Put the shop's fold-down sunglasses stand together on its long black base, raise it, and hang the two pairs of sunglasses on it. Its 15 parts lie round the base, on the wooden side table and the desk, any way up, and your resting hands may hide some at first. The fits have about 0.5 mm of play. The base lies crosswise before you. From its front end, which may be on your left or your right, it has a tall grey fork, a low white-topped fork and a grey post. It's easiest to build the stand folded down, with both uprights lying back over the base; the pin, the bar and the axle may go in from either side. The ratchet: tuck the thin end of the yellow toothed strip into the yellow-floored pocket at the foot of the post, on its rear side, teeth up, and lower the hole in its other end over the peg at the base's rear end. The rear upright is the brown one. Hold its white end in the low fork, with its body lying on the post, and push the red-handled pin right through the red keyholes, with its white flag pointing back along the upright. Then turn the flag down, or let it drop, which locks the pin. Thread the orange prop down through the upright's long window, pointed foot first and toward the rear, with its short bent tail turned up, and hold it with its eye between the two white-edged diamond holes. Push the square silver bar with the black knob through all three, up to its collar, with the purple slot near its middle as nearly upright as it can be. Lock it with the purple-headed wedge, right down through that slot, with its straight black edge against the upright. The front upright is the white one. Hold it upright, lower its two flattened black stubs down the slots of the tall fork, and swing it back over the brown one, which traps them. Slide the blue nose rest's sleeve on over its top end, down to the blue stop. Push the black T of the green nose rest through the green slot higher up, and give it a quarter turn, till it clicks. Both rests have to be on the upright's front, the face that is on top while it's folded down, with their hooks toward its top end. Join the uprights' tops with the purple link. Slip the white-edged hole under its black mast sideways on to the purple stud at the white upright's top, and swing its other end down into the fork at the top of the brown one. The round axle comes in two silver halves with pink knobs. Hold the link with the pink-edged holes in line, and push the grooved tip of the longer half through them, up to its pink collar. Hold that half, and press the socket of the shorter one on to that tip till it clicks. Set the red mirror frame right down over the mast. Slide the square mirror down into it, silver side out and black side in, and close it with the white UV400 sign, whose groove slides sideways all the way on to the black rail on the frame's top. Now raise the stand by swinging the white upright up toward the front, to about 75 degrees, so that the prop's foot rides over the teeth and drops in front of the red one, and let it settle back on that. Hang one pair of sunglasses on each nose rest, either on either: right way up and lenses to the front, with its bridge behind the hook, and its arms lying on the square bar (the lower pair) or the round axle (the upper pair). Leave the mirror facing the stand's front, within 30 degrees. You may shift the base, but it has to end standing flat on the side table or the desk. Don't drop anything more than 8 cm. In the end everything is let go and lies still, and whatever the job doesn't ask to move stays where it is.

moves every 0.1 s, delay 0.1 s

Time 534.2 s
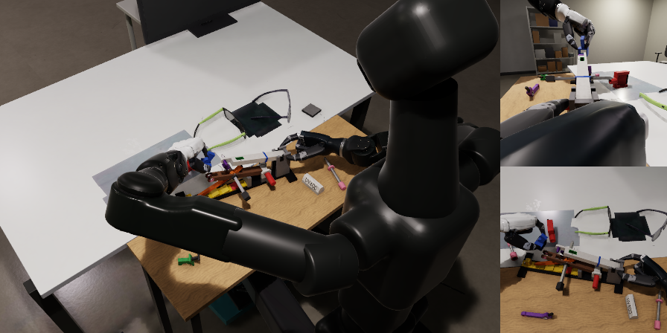C548 R524747485409498458458498591036e634723481 L475730462539589524490478597020e452663376

L511501505
L510501505501501501490
L511501505
L512501505
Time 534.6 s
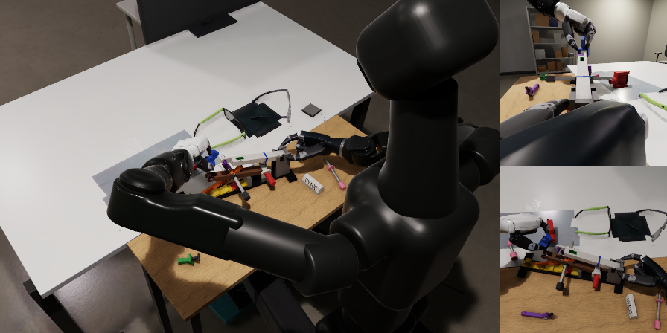C548 R524747485409498458458498591036e634723481 L478730463538589525490477597020e453663378

L511501505500501499490
L508501504
L506501502
L505501502
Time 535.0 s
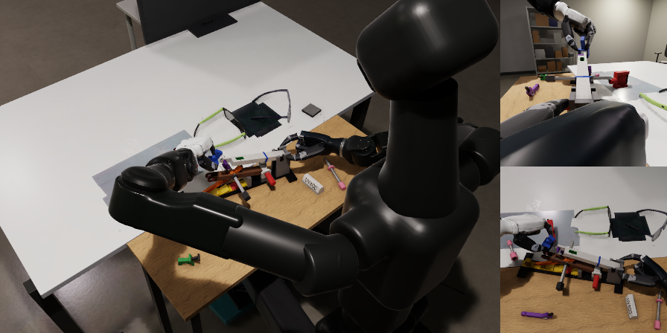C548 R524747485409498458458498591036e634723481 L479731464538589525491477597020e453663379

L504500502
L504500502
L505500502
L504500501
L502500501
hold
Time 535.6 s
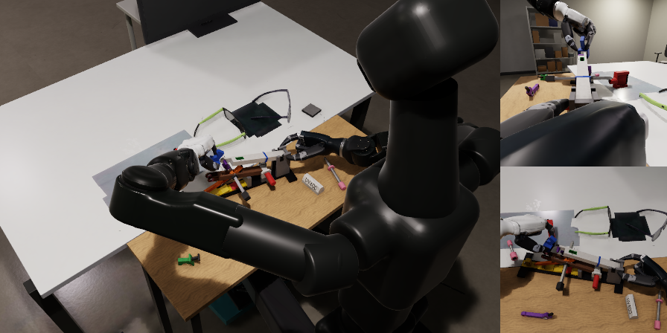C548 R524747485409498458458498591036e634723481 L480731464538589525492477597020e453663379

hold
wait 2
L502499501500499501490
L504498502
L506498502500499501490
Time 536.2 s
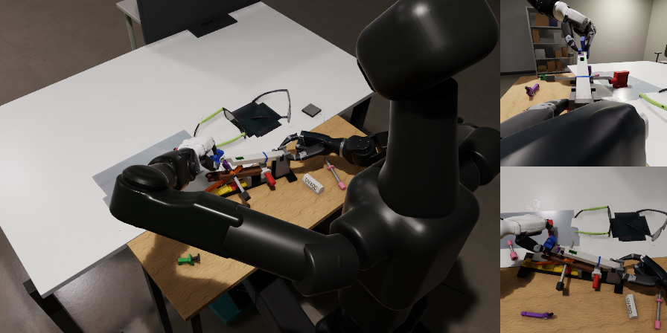C548 R524747485409498458458498591036e634723481 L481731465537589525491477597020e453663380

L505499502
L505501501
L505501501
L503501499
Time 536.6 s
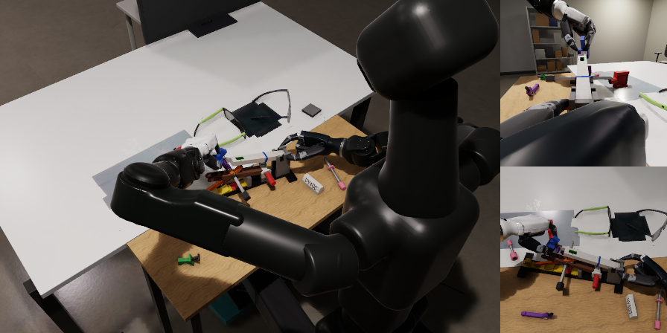C548 R524747485409498458458498591036e634723481 L482731465536590525490477597020e454662380

L501501497
L500501496
L499501496e502494501
L499501496e502493501
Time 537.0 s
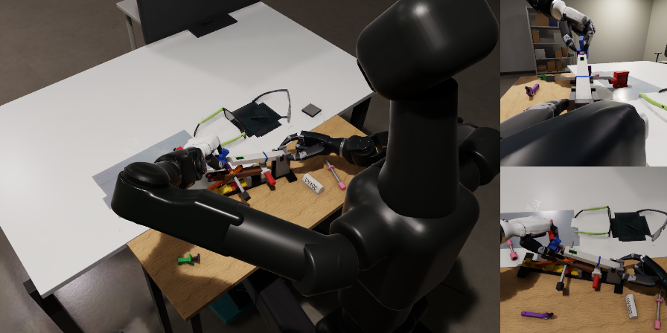C548 R524747485409498458458498591036e634723481 L483731465537589526490476597020e454662381

L499500496
L502500497
L501501497
L500501497
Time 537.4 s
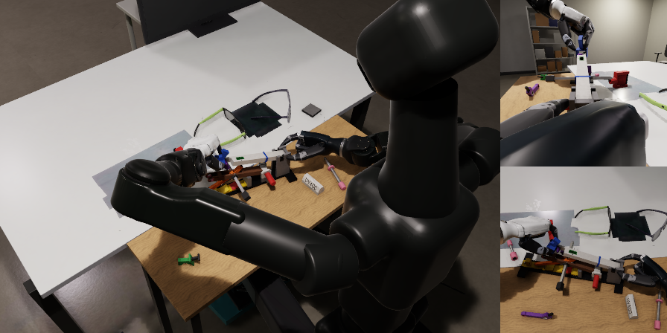C548 R524747485409498458458498591036e634723481 L483730464536589526490476596020e454661381

L500501498
L499501498
L499501498
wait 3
L503501500
L505500502500498500490
L506501502501497500490
L507501502501498500490
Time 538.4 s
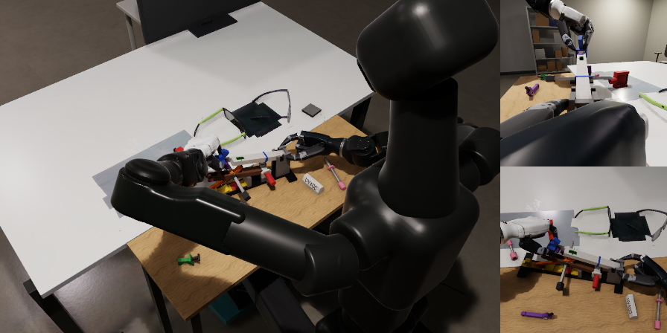C548 R524747485409498458458498591036e634723481 L484730464535589528487475596020e454660381

L508501503501497500490
L508502503501496500490e506494511
L509502503502496500490e507492514
L508502503501496502490
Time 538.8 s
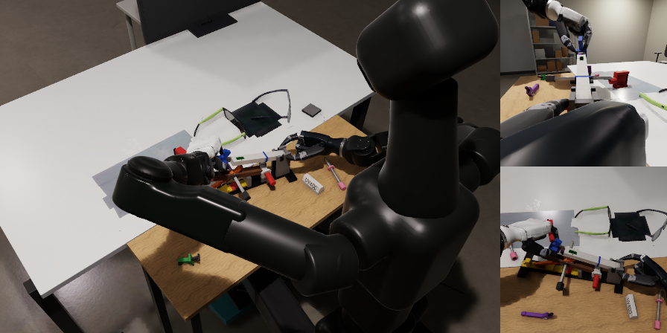C548 R524747485409498458458498591036e634723481 L485731465534588532481473594020e455660383

L507500502
L506500502
L504500501
L504500501
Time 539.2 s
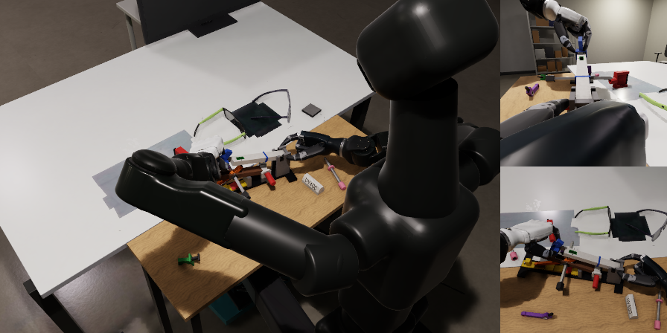C548 R524747485409498458458498591036e634723481 L486731465531589533479473594020e456659385

L504500501
L503500501
L503500501
L503500501
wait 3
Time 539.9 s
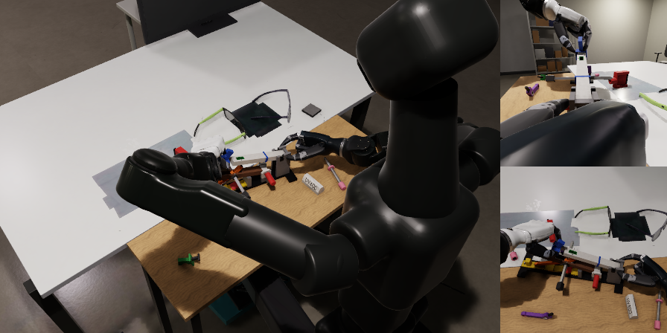C548 R524747485409498458458498591036e634723481 L486731466531589533479473594020e457659386

hold
L503501501499499500490
L505502502498498500490
L507502502499498500490
L507502502499498500490e511487516
L508502502e513485519
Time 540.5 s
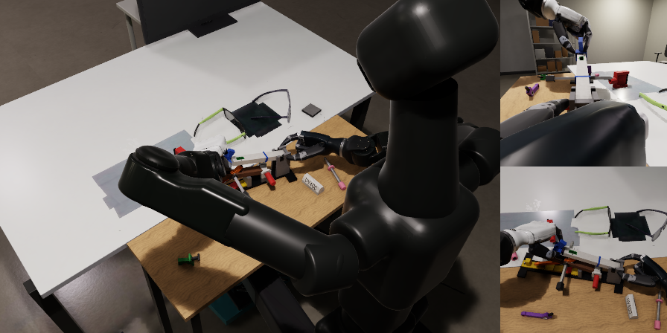C548 R524747485409498458458498591036e634723481 L488732467531589533474474593020e458658388

L508502503
L508501503
L508502503
L507502502e509492512
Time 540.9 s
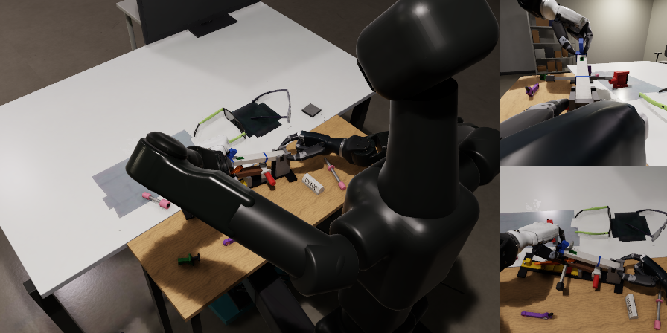C548 R524747485409498458458498591036e634723481 L489733467529590532475475593020e461654393

L506501501e509492511
L506500501
L506500500
L505501500
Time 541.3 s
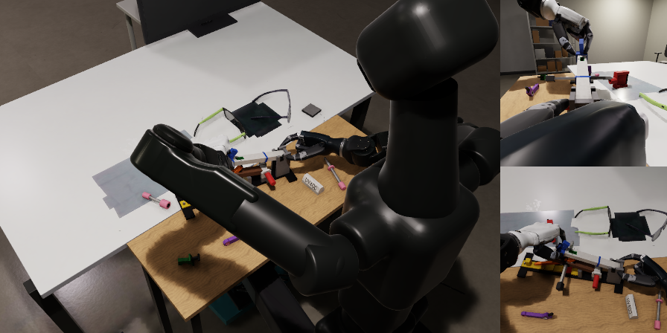C548 R524747485409498458458498591036e634723481 L489733467529590532474475593020e463653394

L505501500
L505501500
L505500500
L505500500
L505500500
L505501500
L505501500
L505501500
L502500499499502499490
L499500497499504498490
L498500497499506498490
L497500496499505498490
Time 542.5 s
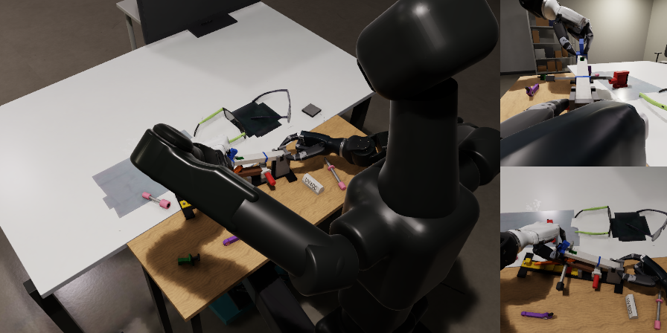C548 R524747485409498458458498591036e634723481 L489733467533590530478476595020e463652394

L498500497497502498490
L501500498496500498490
L501500499496499498490
L502500500496499498490
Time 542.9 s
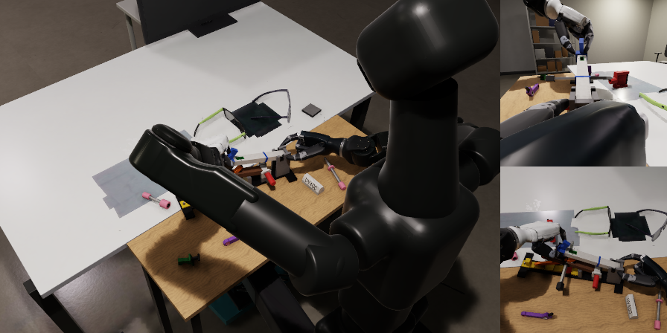C548 R524747485409498458458498591036e634723481 L489732467535590527478480596020e462652394

L501502498499500500490
L500503497502502502490
L500503497504502502490
L500503497504502502490
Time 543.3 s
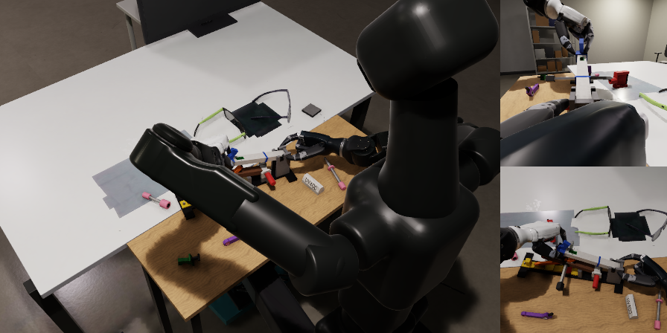C548 R524747485409498458458498591036e634723481 L489733467534590529479477595020e462653394

L501503497505502502490
L501503496505502502490
L502502498501500501490
L504501500498499499490
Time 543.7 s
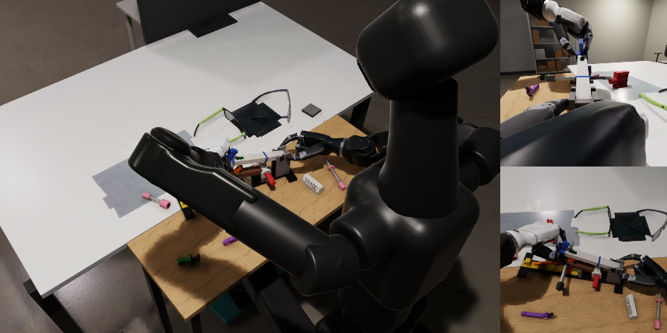C548 R524747485409498458458498591036e634723481 L489733467532589533481472594020e462654394

L504501501496499498490
L505501502496499498490
L505501501
Le504496504
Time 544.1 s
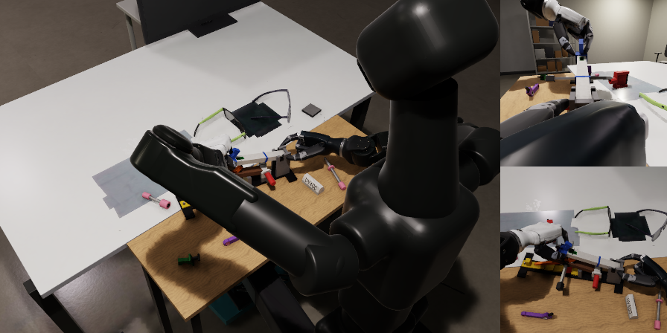C548 R524747485409498458458498591036e634723481 L491733468534589530479476595020e463653395

L498500499e503496502
hold
L498500500
L497501499
